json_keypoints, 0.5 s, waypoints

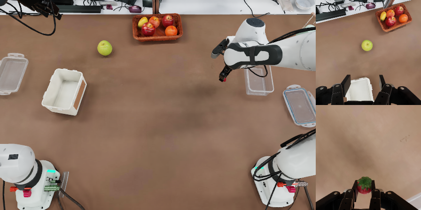R 450 -346 129, -9 10 -99, 76 -63 -14, 28. L 569 413 429, 21 -26 -94, -37 -91 17, 61. Camera -156 -3 1145, 41 -1 -91, -1 -100 0
{"right": {"points": [460.9, -357.6, 247.4, 431.3, -330.3, 131.8, 467.9, -360.8, 125.3]}, "left": {"points": [543.5, 444.3, 542.0, 554.4, 376.1, 435.9, 584.0, 450.0, 422.2]}}

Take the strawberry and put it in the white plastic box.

{"right": {"points": [483.9, -331.8, 320.3, 450.0, -279.7, 217.1, 462.2, -293.0, 208.4]}, "left": {"points": [505.6, 409.4, 504.4, 517.9, 319.9, 415.8, 565.2, 382.0, 396.2]}}
